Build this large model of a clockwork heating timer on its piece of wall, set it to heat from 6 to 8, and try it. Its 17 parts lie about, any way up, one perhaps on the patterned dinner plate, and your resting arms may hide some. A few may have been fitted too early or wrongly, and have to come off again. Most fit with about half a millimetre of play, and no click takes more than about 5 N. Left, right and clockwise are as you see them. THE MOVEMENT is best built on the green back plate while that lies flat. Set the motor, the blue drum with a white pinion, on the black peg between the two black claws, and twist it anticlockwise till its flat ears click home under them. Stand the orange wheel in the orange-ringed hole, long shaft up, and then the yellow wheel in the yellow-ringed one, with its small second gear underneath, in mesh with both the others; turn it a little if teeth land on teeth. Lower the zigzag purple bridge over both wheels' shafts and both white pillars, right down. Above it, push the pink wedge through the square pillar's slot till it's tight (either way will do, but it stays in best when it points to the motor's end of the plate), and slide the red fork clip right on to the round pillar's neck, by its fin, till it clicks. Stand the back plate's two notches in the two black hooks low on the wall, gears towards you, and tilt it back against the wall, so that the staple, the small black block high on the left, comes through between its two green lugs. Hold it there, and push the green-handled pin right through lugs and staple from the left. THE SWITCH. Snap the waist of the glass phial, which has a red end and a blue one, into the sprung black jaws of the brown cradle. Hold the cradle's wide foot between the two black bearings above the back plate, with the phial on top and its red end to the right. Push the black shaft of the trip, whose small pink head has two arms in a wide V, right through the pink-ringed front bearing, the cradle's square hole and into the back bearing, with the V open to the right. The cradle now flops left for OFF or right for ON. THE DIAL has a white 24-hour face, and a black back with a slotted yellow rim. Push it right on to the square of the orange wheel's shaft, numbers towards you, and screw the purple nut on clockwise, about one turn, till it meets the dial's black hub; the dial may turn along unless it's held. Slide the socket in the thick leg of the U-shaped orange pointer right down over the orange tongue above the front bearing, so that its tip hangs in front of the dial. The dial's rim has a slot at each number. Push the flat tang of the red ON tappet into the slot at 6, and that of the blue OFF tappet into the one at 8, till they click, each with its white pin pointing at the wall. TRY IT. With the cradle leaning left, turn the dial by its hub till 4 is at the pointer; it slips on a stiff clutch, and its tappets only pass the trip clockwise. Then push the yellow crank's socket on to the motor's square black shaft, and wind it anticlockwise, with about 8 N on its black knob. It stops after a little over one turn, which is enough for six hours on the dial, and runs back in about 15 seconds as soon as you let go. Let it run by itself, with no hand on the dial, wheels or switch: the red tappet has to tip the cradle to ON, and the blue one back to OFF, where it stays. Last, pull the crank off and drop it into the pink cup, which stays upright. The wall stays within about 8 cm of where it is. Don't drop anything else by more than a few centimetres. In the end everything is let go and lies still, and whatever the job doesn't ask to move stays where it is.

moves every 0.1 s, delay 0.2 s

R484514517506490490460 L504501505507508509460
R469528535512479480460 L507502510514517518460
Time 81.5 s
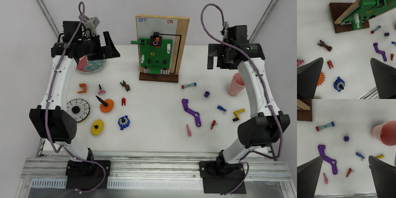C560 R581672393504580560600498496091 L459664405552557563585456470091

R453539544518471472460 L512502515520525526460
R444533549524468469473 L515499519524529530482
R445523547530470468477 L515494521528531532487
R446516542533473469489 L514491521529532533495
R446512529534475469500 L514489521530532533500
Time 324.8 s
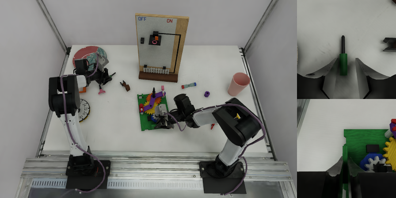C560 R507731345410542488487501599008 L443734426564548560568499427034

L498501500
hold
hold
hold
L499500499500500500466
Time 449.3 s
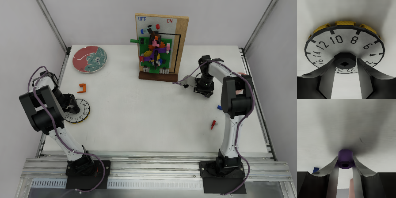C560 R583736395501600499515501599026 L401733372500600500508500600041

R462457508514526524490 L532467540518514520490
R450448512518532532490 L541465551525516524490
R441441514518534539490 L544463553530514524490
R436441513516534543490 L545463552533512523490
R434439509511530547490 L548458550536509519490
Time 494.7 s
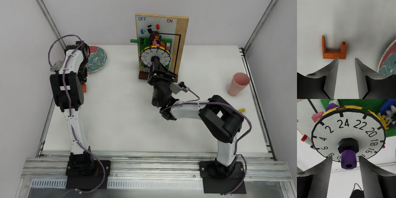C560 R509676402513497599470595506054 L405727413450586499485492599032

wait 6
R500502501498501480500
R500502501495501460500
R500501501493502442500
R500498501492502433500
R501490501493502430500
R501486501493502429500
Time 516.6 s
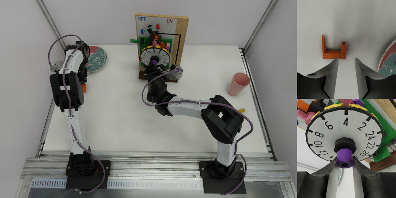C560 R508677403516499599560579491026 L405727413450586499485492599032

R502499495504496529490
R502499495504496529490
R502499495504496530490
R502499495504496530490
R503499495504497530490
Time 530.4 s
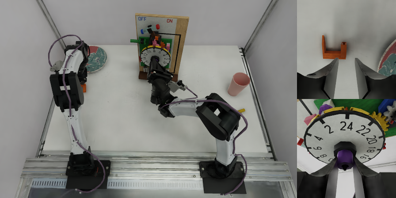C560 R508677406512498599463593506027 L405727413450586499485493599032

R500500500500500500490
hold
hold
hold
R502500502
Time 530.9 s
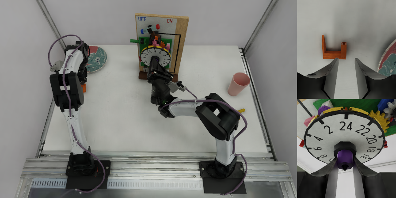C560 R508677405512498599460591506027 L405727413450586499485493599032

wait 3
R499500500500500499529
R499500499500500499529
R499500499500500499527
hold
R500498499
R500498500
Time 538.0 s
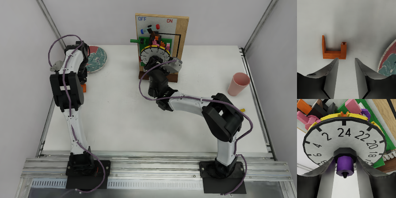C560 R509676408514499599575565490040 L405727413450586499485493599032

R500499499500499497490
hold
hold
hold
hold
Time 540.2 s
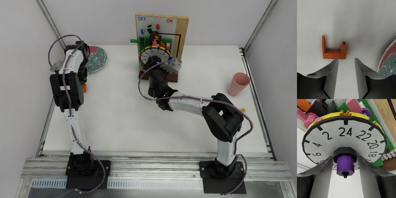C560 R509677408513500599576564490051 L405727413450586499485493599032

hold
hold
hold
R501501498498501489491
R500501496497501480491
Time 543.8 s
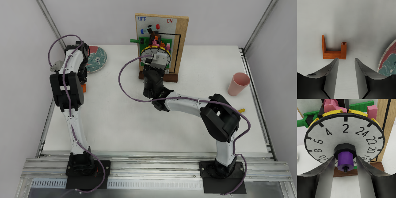C560 R509677406515500599598516486043 L405727413450586499485493599032

R500499500501500501470
R500499500501500501475
R500499500501500501475
R500499500501500501475
hold
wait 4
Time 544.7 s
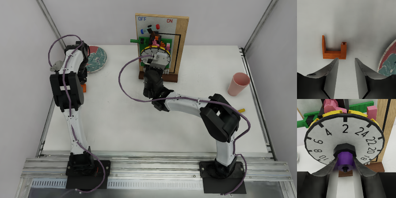C560 R509676406515500599598517486026 L405727413450586499485493599032

hold
R500499500501499506490
R500500500501499513490
R501500500502499518490
R502499500502499522490
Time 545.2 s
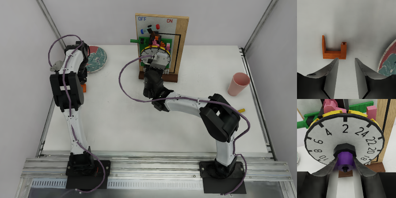C560 R509676406515499599597519486026 L405727413450586499485493599032

R502499500502499523490
R502499499502498524490
R501499499501498517490
R501499499500497511490
R501500499499498506490
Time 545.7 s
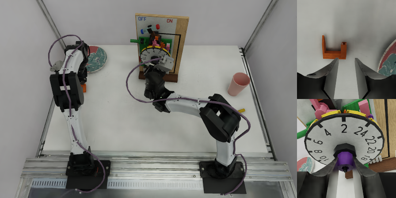C560 R509676406516498599590542486026 L405727413450586499485493599032

R502500499499498504490
R502500499498498503490
R502500500498498502490
R501500499498498501490
R500500499498498499490
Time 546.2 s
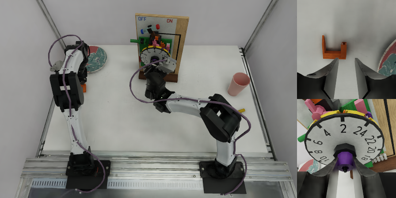C560 R509676406516498599586549487026 L405727413450586499485493599032

R500500499498498498490
R500500500499499497490
hold
hold
hold
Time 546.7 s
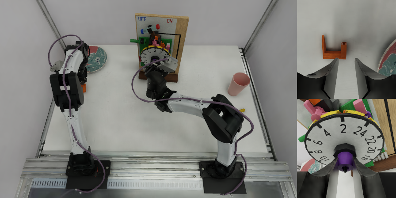C560 R509676406515500599586550487026 L405727413450586499485493599032

R500501500500500499525 L497508499501500500500
R500501500500501500525 L494514499502500500500
R500501501501501500523 L493518498503501499500
R502501501 L492513502505501499500
R502500501501503501500 L492504507507501499500
R502502501 L492502509507500499500
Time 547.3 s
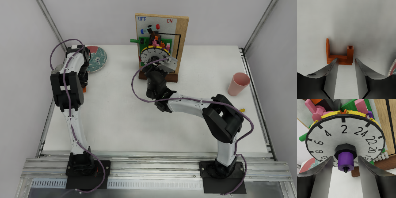C560 R509676406514499599586549488050 L405732410450587496485496599032

R501503501 L492505508506500499500
R501503501 L492508507505500500500
R501504501 L491510507505500500500
R500504501 L490512507504499500500
R499504501 L490513507504499499500
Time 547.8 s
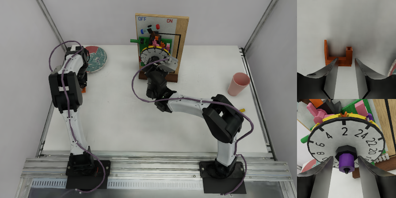C560 R509675406515498599586550488050 L404733410450587500487493599032

R498504501 L490513507504499499500
R498504501 L491513506503499499500
R498502500 L491513506503498500500
R498499500 L492513505503498500500
R498498500 L492513505503498500500
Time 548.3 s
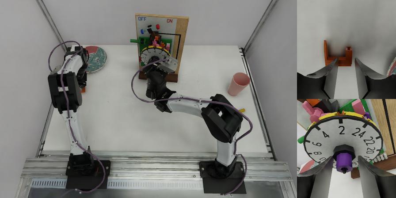C560 R510676406516499599586550486050 L404733411451587501488491599032

R498498500 L491513505503498500500
R498498500 L491513505502498500500
L492513505503498500500
L492513505503498500500
L492513505502498500500
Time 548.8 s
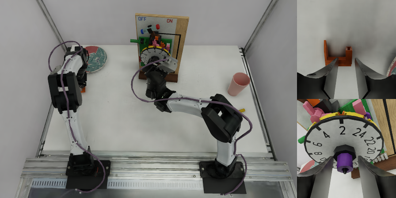C560 R510676406516499599586550487050 L404733411451587501488491599032

L491513505502498500500
L491513505502498500468
L492513505502498500468
L492514504502498500479
L494514503501498500489
L494514503501498499489
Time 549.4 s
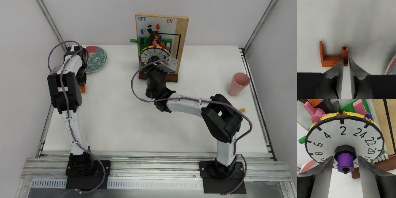C560 R509676406516499599586550487050 L403732411450587503488490599012

L494513503501498499489
L494513502
L494514502
L494513503
L494514502
L494514502
L494514502
L495513502
L495514502
L497507501500499500490
L500500500
L500500500500500500517
L500501500500500500517
L499501500500500500516
L500502496
L500502494
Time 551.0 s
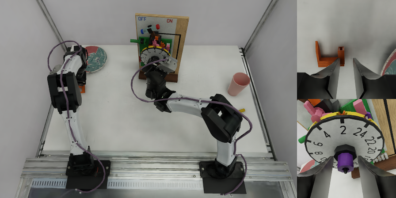C560 R509676406516499599586550487050 L403732413450587505487487598027

L500502493497500500500
L500502494
L500502495
L500502496
L500502496
L500502496
L500502496
L500501496
L500501496
L500502496
L497498495498499499500
L495495495498498499500
L492494495498497499500
L490493497500497499500
L490491507504497499500
L492490513506497499500
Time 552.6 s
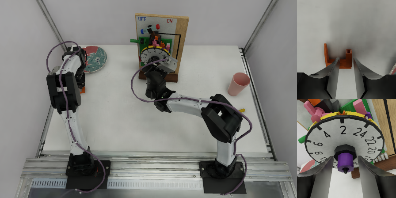C560 R509676406516499599586550487050 L401733408451587497485495599027

L496490516507498500500
L499491518508499500500
L500493518508500500500
L500494518508500500500
L501493517507500500500
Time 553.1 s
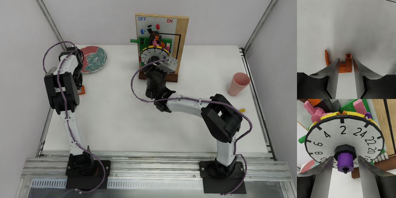C560 R509676406516499599586550487050 L399732407451587496483495598027

L501494517507500500500
L501494516507500500500
L501497511505500499500
L502500506
L501500503
hold
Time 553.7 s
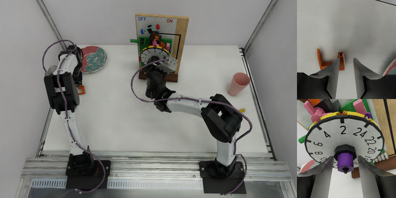C560 R509676406516499599586550487050 L398730411451587501483490598027

hold
hold
L500501498
L500501498
L500501498
hold
hold
L500501498
L500501498
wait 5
L500503493499495501500
L500504489499491501500
L499505487499490501500
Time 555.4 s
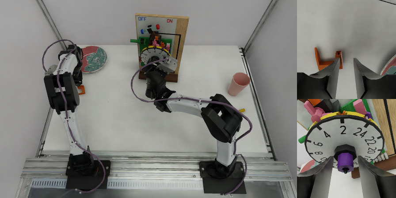C560 R509676406516499599586550487050 L399730411452588502482489598027

L498508487498492501500
L498508490498494501500
L498507493498496501500
L498509494498497501500
L498512495498498501500
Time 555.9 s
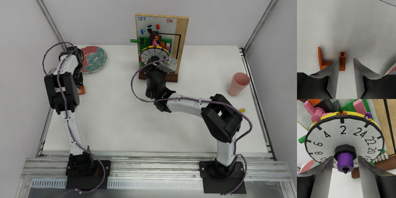C560 R509676406516499599586550487050 L399732410452588498474488596027

L498514495
L498511496
L498507498
L498504499
L498503499
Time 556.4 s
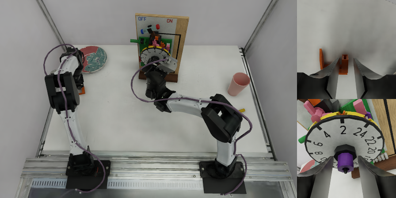C560 R509676406516499599586550487050 L399735408453588496473490596027

L497503499
L497503498
L498503498
L498502498
L498501499
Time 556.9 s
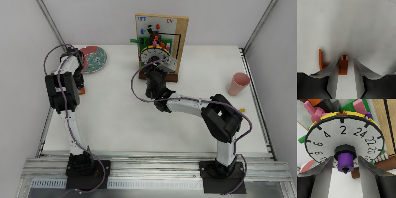C560 R509676406516499599586550487050 L399735409453588497473489596027

L498500500
L498500500
hold
hold
hold
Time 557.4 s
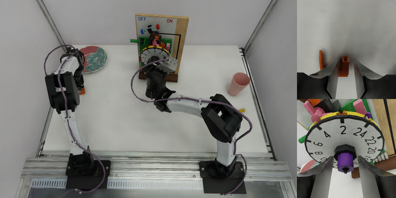C560 R509676406516499599586550487050 L399736408452588496472490596027

hold
hold
L500499500500500500473
L500499500500500500473
L500499500500500500483
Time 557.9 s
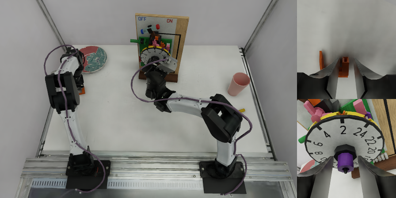C560 R509676406516499599586550487050 L398736408452587496472490596018

L500499500500500500489
L500499500500500500489
L500499500500500500489
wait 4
R498501486 L501487500
R496501473 L500476500
R491505460498499499480 L508469500500501497490
R490506454497499499480 L515465501501502495490
R482512451490498499486 L542477497501505485490
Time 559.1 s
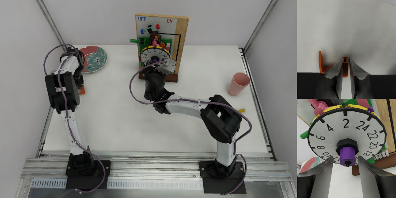C560 R506678402514500599586549488047 L398734408452587495472490596012

R473522450482496497500 L567486493501507476490
R475532443477496492500 L589490491501509468490
R480535438474497489500 L601488488501509464490
R500533432475500484500 L602484483500508462490
R516529429477503481500 L600481479499507461490
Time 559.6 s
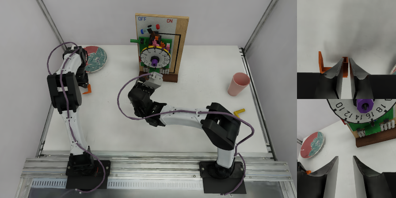C560 R491686383503515599589544490030 L412732407466594495477496597012

R526522450485505483500 L597476475497505461490
R529515472491506487500 L596471472496505461490
R528509492497507490500 L595466469495505461490
R522502501500506494500 L593463465494504461490
R516497504502505496500 L589458462492503460490
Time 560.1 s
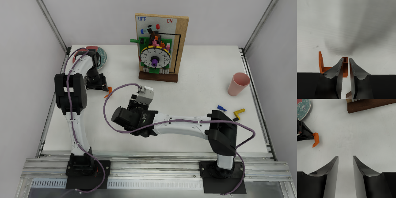C560 R488694361503537593595528486030 L444731400503600492486509599012

R513495505503504497500 L586454460491503460490
R511494505503504498500 L581449459490502460490
R508493505503503499500 L578445457488502460490
R506494505502503500500 L573441456487501461490
R503494503 L570438456485501461490
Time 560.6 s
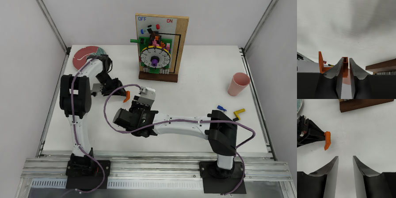C560 R492696361508538592596524482030 L474723386541589479498524597012

R501495502 L550447467489500469490
R499497500 L533457480492499477490
R499498500 L517466490495498484490
L511471493497498488490
L509473493497498489490
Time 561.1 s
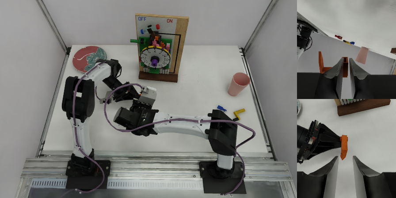C560 R493695362509537593595524481030 L489715377560574469507533594012

L508474494497498490490
L507477494498498491490
L506483495498498493490
L505490497498499495490
L503496499498499497490
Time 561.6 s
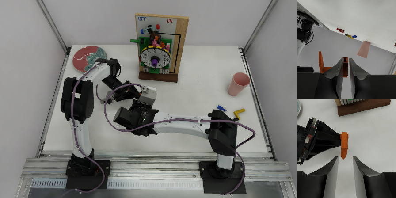C560 R493694362509537593595524481030 L490710375565569469508534594012

L502500501
L501502501
L500503501
L500503501
L500503501
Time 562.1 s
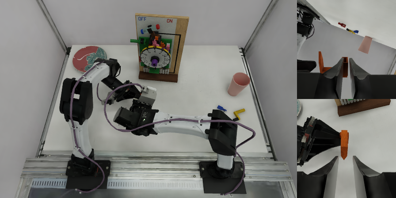C560 R493694362509537593595524481030 L491707375568566469508535593012

L500503501
L500503501
L500503501
L500503501
L500503501
L500503501
L500503501
L500503501
L500503501
L500503501
L500502501
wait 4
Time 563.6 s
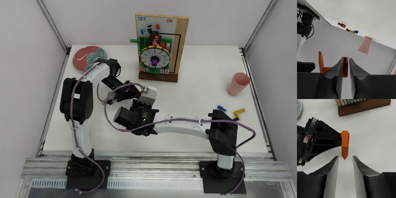C560 R493694362509536593595524481030 L491708375568566469508536593012

R500504508500499501500
R500506514
R501508518500499502500
R503512516
R501513509
R500513506498497499500
R500513504498497498500
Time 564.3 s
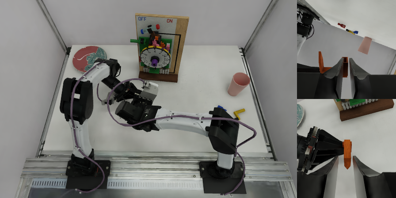C560 R493694368509535593594529480030 L491708375568566469508536593012

R502515505498498498500
R503515506498498497500
R503515506498499497500
R503516504498498497500
R502515502498498497500
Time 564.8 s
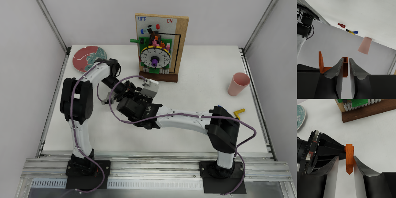C560 R493694371507536593593531481030 L491708375568567469508535593012

R502516499498498496500
R501515498498498496500
R502515497498499496500
R502515497498499497500
R502513497498499497500
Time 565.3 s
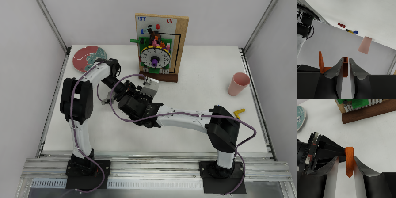C560 R493694372507535593593530482030 L491708375568567469508535593012

R501511498498499497500
R499506499
R499505500
R499504500
R499504500
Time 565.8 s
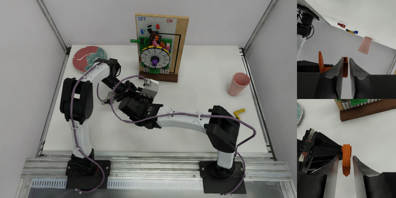C560 R494697372507537593594528482030 L491708375568567469508535593012

R499504500
R500503500
R500502500
hold
hold
hold
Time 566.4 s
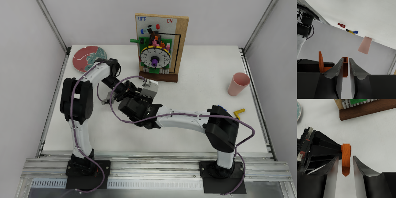C560 R494698372507537593594527482030 L491708375568567469508535593012

R500499500500500500470
R500500500500500500470
R500499500500500500481
R499499500500500501487
R499499500500500501487
R499499500500500501487
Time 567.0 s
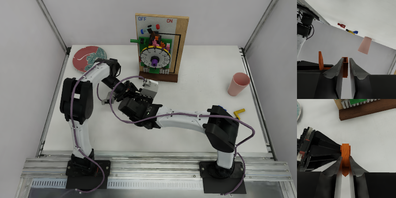C560 R494698372507537593595527482013 L491708375568567469508535593012

hold
hold
hold
hold
L500500499500500500514
L500500499500500500514
L500500499500500500514
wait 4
